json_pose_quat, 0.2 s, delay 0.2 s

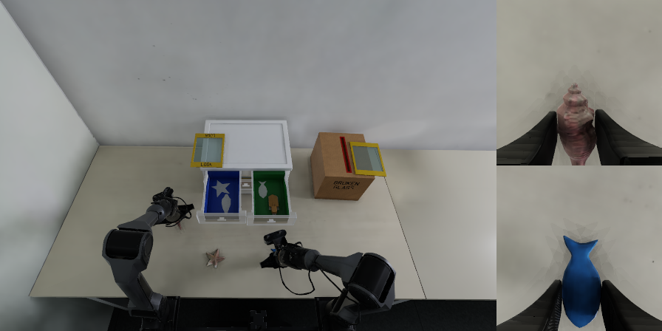R 178 -117 39, 24 7 -97, 32 -95 1, 28. L 336 294 44, 24 9 -97, 44 -90 3, 28. Camera -100 12 1055, 57 -1 -82, 1 -100 2
{"right": {"position": [0.178, -0.117, 0.039], "rotation": [0.017, -0.979, -0.161, -0.124], "gripper": 0.028}, "left": {"position": [0.336, 0.294, 0.044], "rotation": [0.017, -0.966, -0.227, -0.126], "gripper": 0.028}}

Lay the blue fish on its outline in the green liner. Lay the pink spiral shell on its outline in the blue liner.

{"right": {"position": [0.182, -0.115, 0.070], "rotation": [0.041, -0.975, -0.154, -0.156], "gripper": 0.000}, "left": {"gripper": 0.000}}
